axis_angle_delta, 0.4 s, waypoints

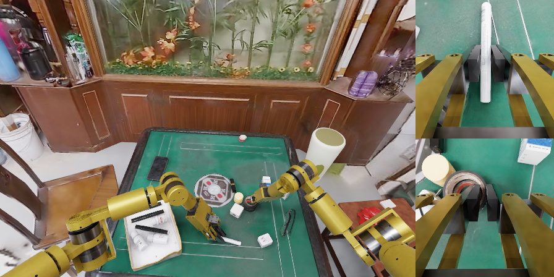R 615 -228 40, 42 9 -90, 18 -98 -1, 8. L 445 -75 19, -5 -50 -86, -98 20 -6, 13. Camera -24 -21 975, 74 2 -67, 6 -100 3

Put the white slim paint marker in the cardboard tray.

right position: -0.1 -0.1 -0.2; rotation: -0.52 0.77 -0.36 0.1; gripper: 0.0
left position: 0.0 0.1 0.0; gripper: 0.0
